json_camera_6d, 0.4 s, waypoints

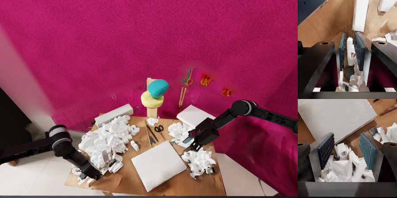R 202 255 771, -44 64 63, 7 -68 73, 40. L -264 399 747, 9 66 75, -76 -45 48, 13. Base. Camera 838, 1 -73 -68
{"right": {"position": [0.202, 0.255, 0.771], "rotation": [-0.895, -0.368, -0.253, 0.070, -0.676, 0.733], "gripper": 0.040}, "left": {"position": [-0.264, 0.399, 0.747], "rotation": [-0.648, 0.608, -0.458, -0.756, -0.447, 0.477], "gripper": 0.013}, "base": [0.000, 0.000, 0.000]}

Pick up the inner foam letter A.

{"right": {"position": [0.203, 0.256, 0.771], "rotation": [-0.895, -0.368, -0.252, 0.071, -0.675, 0.734], "gripper": 0.042}, "left": {"position": [-0.262, 0.408, 0.756], "rotation": [-0.648, 0.609, -0.458, -0.757, -0.447, 0.477], "gripper": 0.015}, "base": [0.000, 0.000, 0.000]}
